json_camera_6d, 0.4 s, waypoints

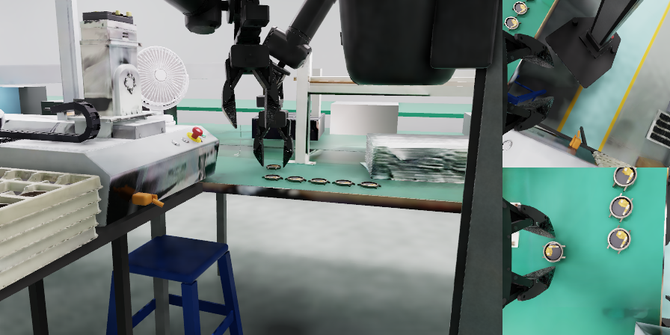R 66 -9 1329, 0 98 20, -97 -5 24, 59. L 0 -88 923, 4 100 -6, -99 3 -16, 59. Camera 277, 0 -98 -21
{"right": {"position": [0.066, -0.009, 1.329], "rotation": [-0.245, 0.198, -0.949, -0.970, -0.049, 0.240], "gripper": 0.059}, "left": {"position": [0.000, -0.088, 0.923], "rotation": [0.159, -0.063, -0.985, -0.986, 0.031, -0.161], "gripper": 0.059}}

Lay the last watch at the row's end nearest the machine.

{"right": {"position": [0.066, -0.008, 1.329], "rotation": [-0.252, 0.198, -0.947, -0.968, -0.050, 0.247], "gripper": 0.032}, "left": {"position": [0.000, -0.088, 0.923], "rotation": [0.159, -0.062, -0.985, -0.986, 0.031, -0.162], "gripper": 0.059}}
